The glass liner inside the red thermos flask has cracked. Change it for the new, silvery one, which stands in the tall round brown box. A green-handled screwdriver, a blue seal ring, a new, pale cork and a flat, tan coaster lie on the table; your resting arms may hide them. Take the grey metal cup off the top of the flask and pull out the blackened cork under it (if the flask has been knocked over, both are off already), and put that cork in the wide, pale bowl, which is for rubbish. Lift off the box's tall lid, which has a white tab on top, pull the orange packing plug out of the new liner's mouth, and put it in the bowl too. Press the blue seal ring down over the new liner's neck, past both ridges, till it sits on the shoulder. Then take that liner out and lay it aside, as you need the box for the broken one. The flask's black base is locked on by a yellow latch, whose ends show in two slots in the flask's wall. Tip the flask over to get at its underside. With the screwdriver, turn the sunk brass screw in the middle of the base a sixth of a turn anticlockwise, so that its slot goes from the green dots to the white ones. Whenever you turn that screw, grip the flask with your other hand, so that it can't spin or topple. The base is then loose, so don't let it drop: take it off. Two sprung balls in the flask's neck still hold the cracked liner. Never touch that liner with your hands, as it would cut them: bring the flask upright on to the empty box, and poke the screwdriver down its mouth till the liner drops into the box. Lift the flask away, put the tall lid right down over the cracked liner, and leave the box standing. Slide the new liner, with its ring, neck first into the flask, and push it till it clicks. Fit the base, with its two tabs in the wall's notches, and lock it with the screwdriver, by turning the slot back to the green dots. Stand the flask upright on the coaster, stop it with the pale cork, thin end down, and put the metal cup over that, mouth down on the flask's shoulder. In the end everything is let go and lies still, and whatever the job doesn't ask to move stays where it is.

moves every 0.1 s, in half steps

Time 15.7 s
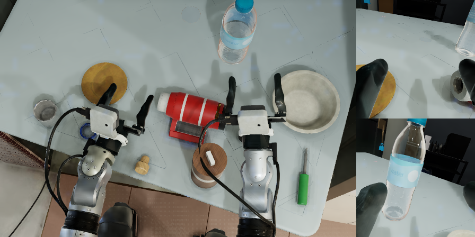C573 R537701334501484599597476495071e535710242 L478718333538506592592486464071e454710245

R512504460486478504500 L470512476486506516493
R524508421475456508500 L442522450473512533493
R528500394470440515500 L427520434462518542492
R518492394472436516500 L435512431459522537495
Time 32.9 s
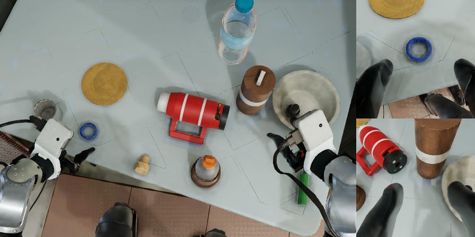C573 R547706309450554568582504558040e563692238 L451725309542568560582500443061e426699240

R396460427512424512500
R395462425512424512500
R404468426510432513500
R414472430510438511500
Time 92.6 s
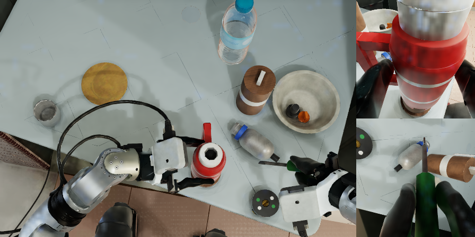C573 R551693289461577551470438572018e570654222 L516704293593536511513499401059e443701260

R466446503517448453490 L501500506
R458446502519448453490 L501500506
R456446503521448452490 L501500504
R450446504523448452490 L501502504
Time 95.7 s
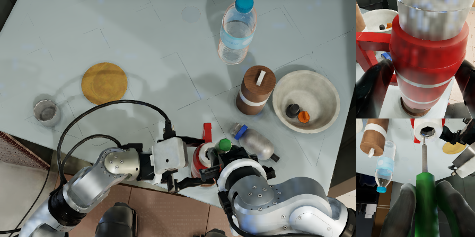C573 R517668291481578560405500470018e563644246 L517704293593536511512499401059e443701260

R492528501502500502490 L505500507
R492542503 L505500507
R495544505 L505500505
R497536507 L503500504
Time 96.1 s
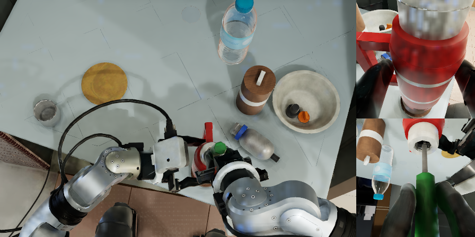C573 R516675291480578560405499470018e564646247 L517704293593536511512499401059e444701260

R499532506 L503500504
R499524504 L503500504
R500520502 L503500504
R500510502 L503500504
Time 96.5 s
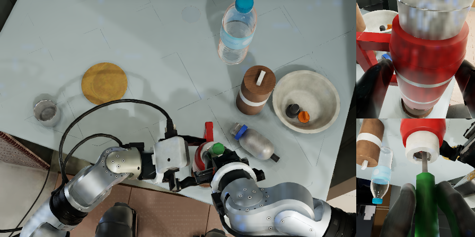C573 R516679292480577561405499470018e564648247 L517704293593536511512499401059e444701260

R500506500 L501500504
L501500504
hold
hold
R501478494
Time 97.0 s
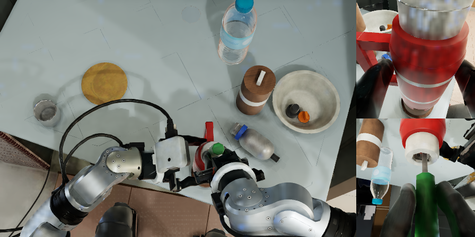C573 R516679292480577561405500470018e564648247 L517704294593536511512499401059e444701260

R502452490
R504434485
R504432483
R517446495494510513490
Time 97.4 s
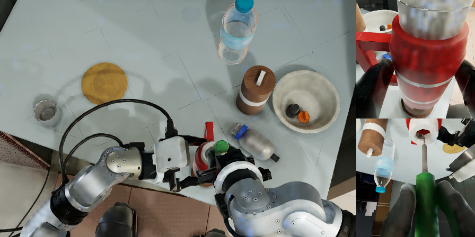C573 R517669291481576562404500471018e563645245 L517704294593536511512499401059e444701260

R529460506490520526490
R542488522486532541490
R548508533483538549490
R550520539482542555490
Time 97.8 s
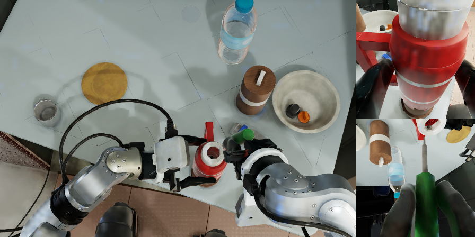C573 R524668295475577559404475491018e566647242 L517704294593536511512499401059e444701261

R553518542484544553490
R555520540486544553490 L498478502
R552520539486544553490 L498454502
R549524531486546555490 L500434500
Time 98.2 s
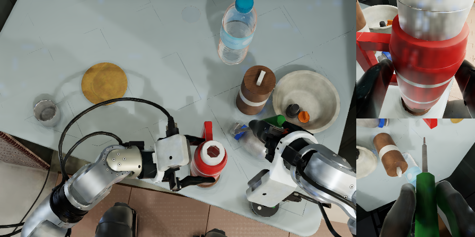C573 R535673301468574559418448522018e569651238 L516703294591541511514496401059e445700263

R544526524486546555490 L502416500505502493490
R539528514486544557490 L506404501509502491490
R536530509486544557490 L508404499506502489490
R533534503488544556490 L485412510505498481490
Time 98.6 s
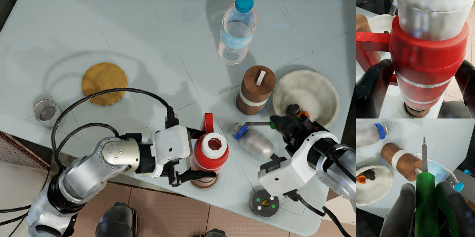C573 R543680304463569562448429548018e570654233 L516692294591541511514496401059e447696268

R530536497488546556490 L461418524506494473490
R525538492488546556490 L432446545508482474490
R524540488488546556490 L419466553511474476490
R522544483488546556490 L423484552513470490490
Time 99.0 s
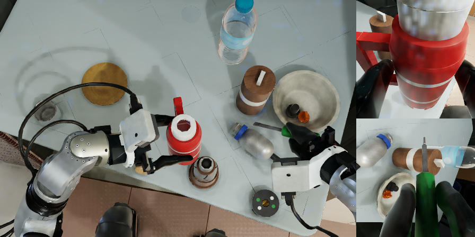C573 R549689302462563568489424564018e571655227 L503690301591535523527491404059e441697265

R523546480488546556490 L436486546516472500490
R521548477488546556490 L457482537517480504490
R522550474490546554490 L470484529514484502490
R522552470490548554490 L487478518514492498490
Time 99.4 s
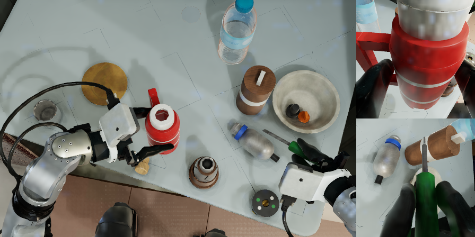C573 R554699297464557574531433567018e570656222 L496692306586538533538494408059e437697262

R521552468488548554490 L496474511514496496490
R519552467488548556490 L501472508514500496490
R521552464490550556490 L501472508514500496490
R523554464490550556490 L503472508513500494490
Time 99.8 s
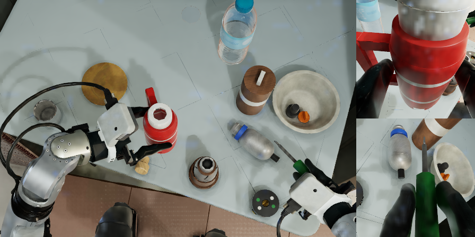C573 R558710290470553579568454557018e570657221 L495692306586538534539495408059e437697262

R525554466490552554490 L503470508513500494490
R527554467488552554490 L503474506511500494490
R529556465488552554490 L502484502508500497490
R528556469489548550490 L502492500
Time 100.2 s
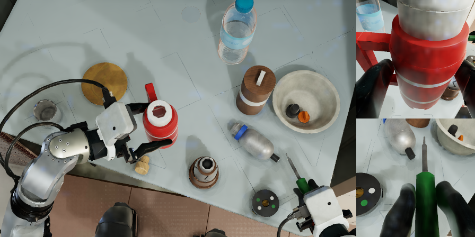C573 R561721284477552582592484536018e571660223 L495689307586535536539498408059e437696262

R528556473493546544490
R523550488494532529490
R518546497498520516490
R512532502499510506490
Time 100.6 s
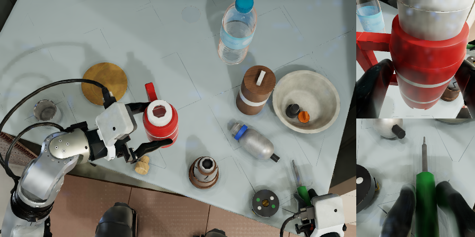C573 R563731283482552583598501521018e572667227 L495688307586534537540499408059e437696262

R510522500500508502490
R510508498
R505504495
R507500495
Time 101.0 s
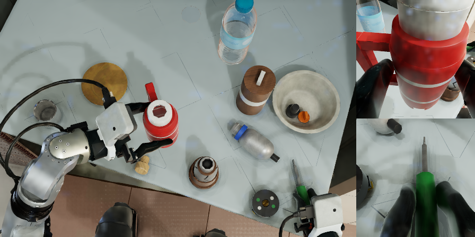C573 R564732283483551584598501520018e572669228 L495688307586534537540499408059e437696262

R505502495
R503502493
R503500493
R501500496
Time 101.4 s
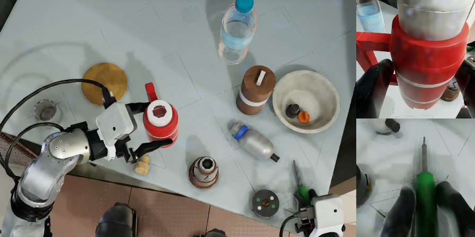C573 R564733283483552584598501519018e572669228 L495688307586534537540499408059e437696262

hold
hold
hold
hold
hold
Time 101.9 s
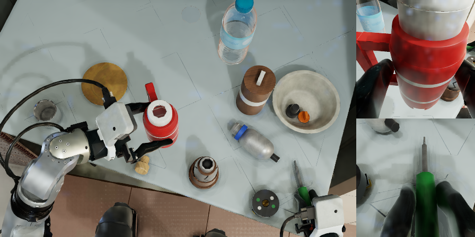C573 R564733283484552584598501518018e572669228 L495688307586534537540499408059e437696262

R500500500500500500521
R500500500500500500521
R502500500500500500515
hold
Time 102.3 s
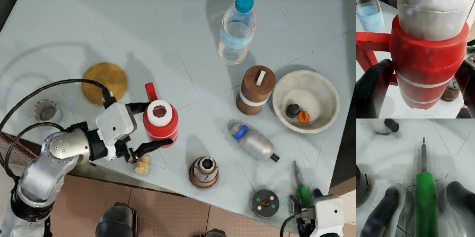C573 R564733283484552584598501518037e572669227 L495688307586534537540499408059e437696262

hold
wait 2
R495466505504498501506
R487432510510496502506
R460422553523490507523
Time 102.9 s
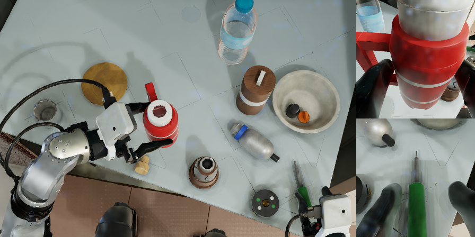C573 R565725284485548586599500517047e572666226 L495688307586534537540499408059e437696262

R431432593534482509520
R427442618540482510518
R432444624542486508509
R443448618542490508505
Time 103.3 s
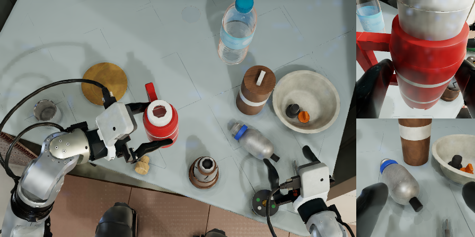C573 R551717303472528592596503529069e571670234 L495688307586534537540499408059e437696262

R452448612540492508500
R471458585529496506500
R481462562523498505500
R493472533514498502500
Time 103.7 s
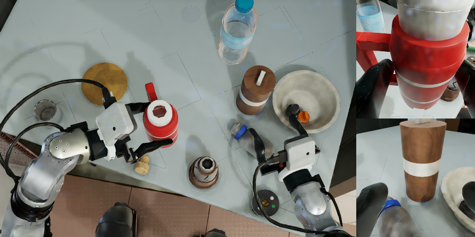C573 R546714315469514594595502531069e568677242 L495688307586534537540499408059e437696262

R493476521510498500500
R496480513506500501500
R494482511
R491484509
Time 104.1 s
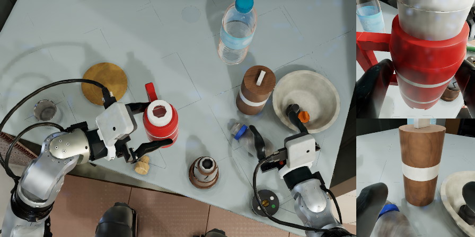C573 R546713316469513594595501531069e568677243 L495688307586534537540499408059e437696262

R493484509
R495488507
R495492505
R496496503
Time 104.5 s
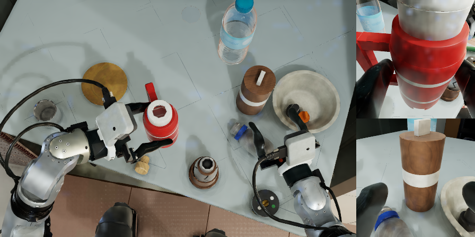C573 R546711317469511594595501531069e568677244 L495688307586534537540499408059e437696262

hold
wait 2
R491500524
R485500547
R488502556
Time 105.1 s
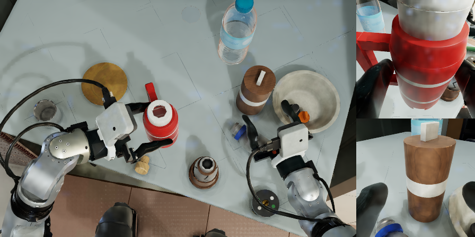C573 R542711322467510594594502533069e566678247 L495688307586534537540499408059e437696262

R498504553
R499504545
R500502540
R501500534
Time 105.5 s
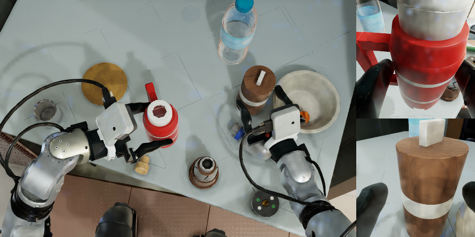C573 R540713330468511594595501533069e562681252 L495688307586534537540499408059e437696262

R501498530
R503498522
R504498516
R505496509
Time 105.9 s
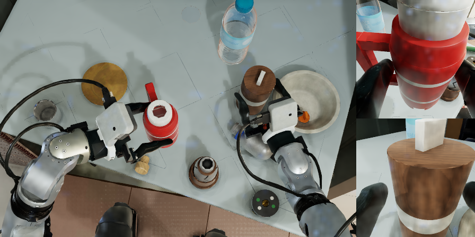C573 R540713333468511594595501532069e559682254 L495688307586534537540499408059e437696262

R505496505
R503496504
R502496502
R502496502
R502496502
R504496501
R502498502
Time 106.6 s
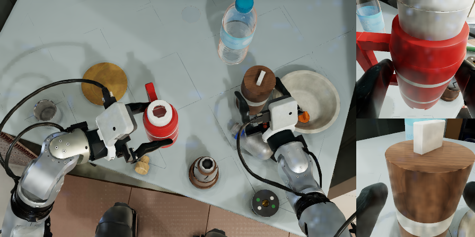C573 R540713333468511594595501532069e559682254 L495688307586534537540499408059e437696262

hold
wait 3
R500500500500500500478
R500500500500498500478
R500500500500500500488
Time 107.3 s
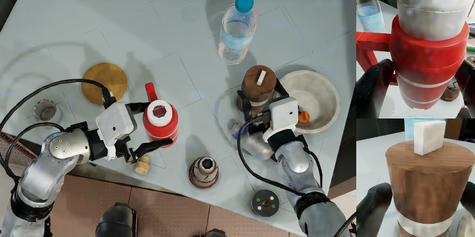C573 R540712333468511594595501532061e559682254 L495688307586534537540499408059e437696262

R500500500500500500488
R500500500500500500488
R493458491500494502490
R487418482498490502490
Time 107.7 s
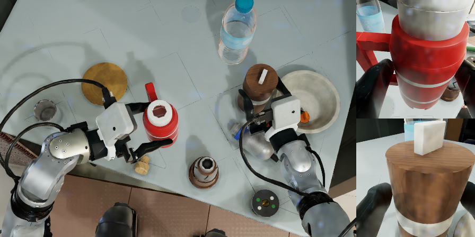C573 R541708333468510594595501532061e561679253 L495688307586534537540499408059e437696262

R465404455497476507490
R439420430493462509490
R429430418492456511490
R426424416494454511490
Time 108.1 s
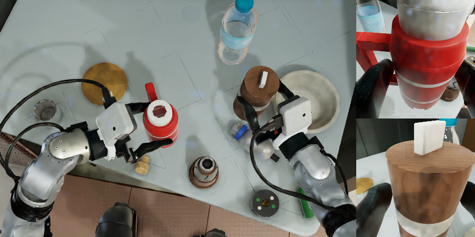C573 R535691323451511587587506549061e568666245 L495688307586534537540499408059e437696262

R426430414495452509490
R428436414497452507490
R428454410500450502490
R429464406502450500490
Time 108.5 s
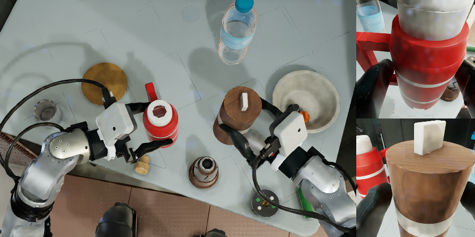C573 R524680308429509570570509570061e571660237 L495688307586534537540499408059e437696262

R434484411505454495490
R439494418509458491490
R454502440507468493490
R469504458505478493490
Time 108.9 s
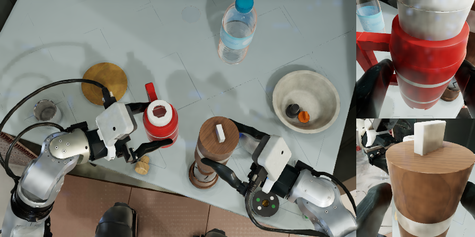C573 R515678296416510553553504584061e571658233 L495688307586534537540499408059e437696262

R485504478504490497490
R494504489
R497502496
R500506498
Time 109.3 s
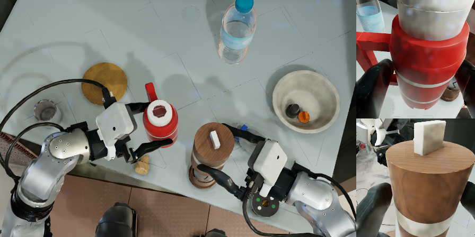C573 R514678294414509550551502586061e571658233 L495688307586534537540499408059e437696262

R500506498
R499506496
R500504498
hold
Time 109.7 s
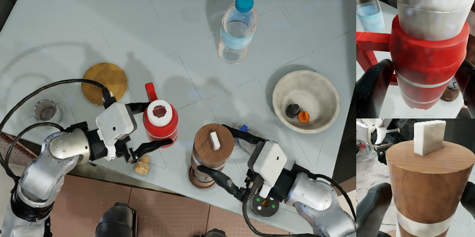C573 R514679294414510550551502586061e571658233 L495688307586534537540499408059e437696262

hold
hold
R500514500498500498490
R500530500497500496490
R500550500
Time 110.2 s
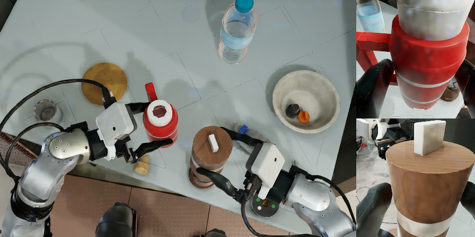C573 R513682293414511549550503587061e571660233 L495688307586534537540499408059e437696262

R502562502
R502558500
R502548502
R502532502
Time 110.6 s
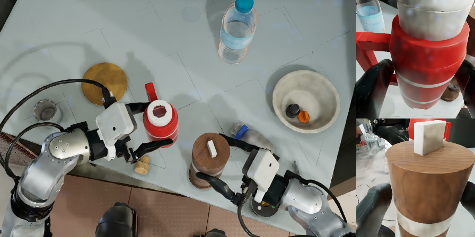C573 R514692293414511550550503586061e571664237 L495688307586534537540499408059e437696262

R500522502
R502510500
R500506498
hold
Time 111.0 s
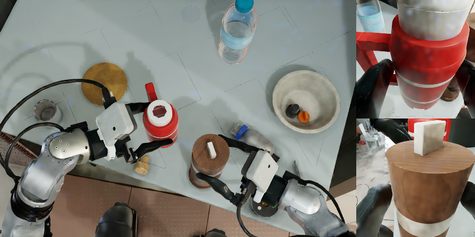C573 R514693293414511550550502586061e571665238 L495688307586534537540499408059e437696262

hold
hold
R500508500
R498514500
R498522500
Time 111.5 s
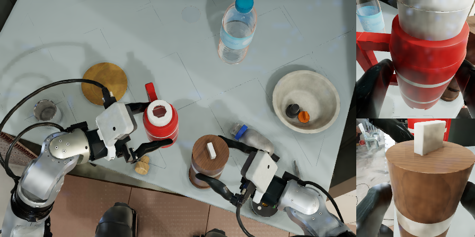C573 R514695293414511550551502586061e571666238 L495688307586534537540499408059e437696262

R498522500
R500516500
R500512500
R500514500
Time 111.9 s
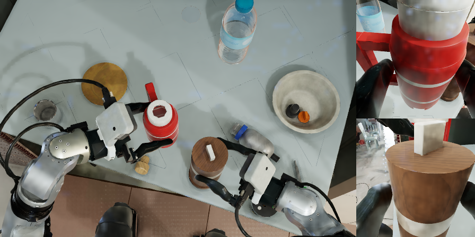C573 R513698293414511550551502586061e570668239 L495688307586534537540499408059e437696262

R500516500
R500512500
R498512500
R498516500
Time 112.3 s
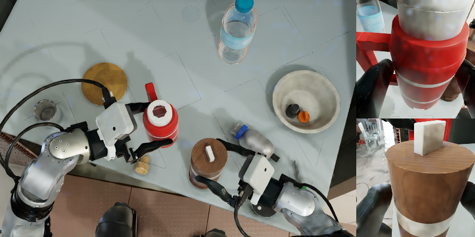C573 R513700293414511550551502586061e570669240 L495688307586534537540499408059e437696262

R498512500
R500504500
hold
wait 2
R498518500
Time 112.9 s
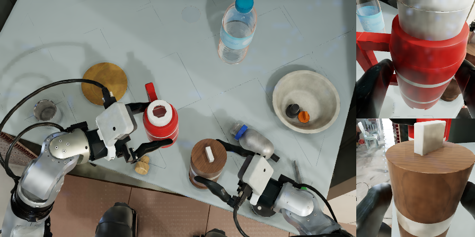C573 R513702293414511550551502586061e570670240 L495688307586534537540499408059e437696262

R498532500
R500540500
R502536500
R502526502
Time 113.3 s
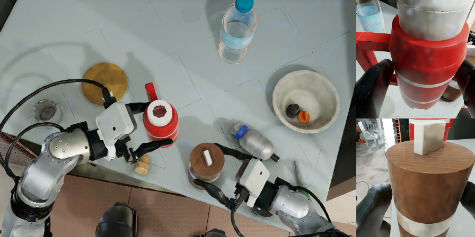C573 R513708293414511550551503586061e569674242 L495688307586534537540499408059e437696262

R502516502
R502508500
R500506500
R500504500
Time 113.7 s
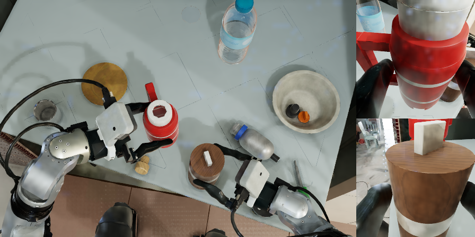C573 R513709293414510550550502586061e568675242 L495688307586534537540499408059e437696262

R500504500
R502504500
R502504500
R500504500
R500504500
R502504500
R502504500
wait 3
R500504498498500500514
R500502498498500500510
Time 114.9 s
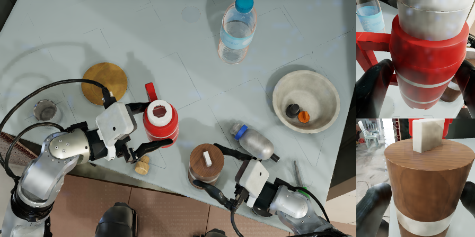C573 R513710293414512550551503586065e568675242 L495688307586534537540499408059e437696262

R500500500500500500508
R498490500
R498490502
R498492502
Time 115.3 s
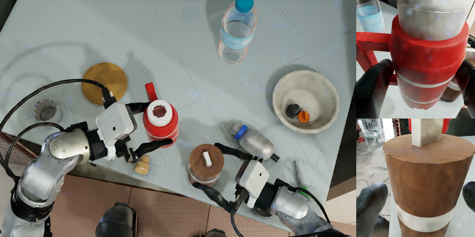C573 R513710293414512550551503586070e569675242 L495688307586534537540499408059e438697263

R526490486 L510508529482490487490
R554488469 L521514556462482474490
R582500469498504490489 L525520573448474463490
R596512479495508481489 L522526576444472464490
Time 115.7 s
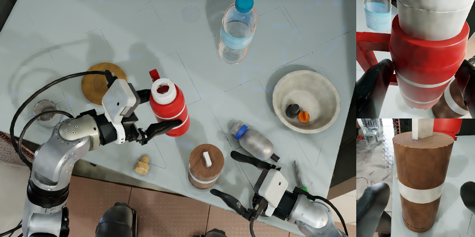C573 R523709289415515551551500586063e570672237 L499690316587528540548473416059e446698266

R607532500491514467474 L520526568444476464490
R611546513486518462479 L520524562444478464490
R613554521481518467486 L520524554444480462490
R617554525480516475495 L521522545446482462490
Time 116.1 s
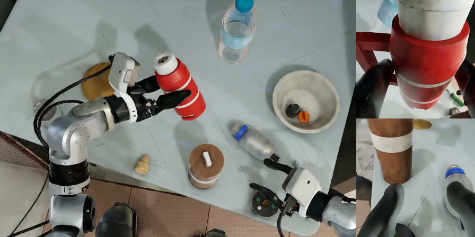C573 R541716290424535554557496582038e571670235 L503694328586523545549437439059e457696269

R607546524480514487500 L520520539446484462490
R596536522483512493500 L521516533445486460490
R571520517490512498500 L520514525445490458490
R555510514493510497500 L519512519445492458490
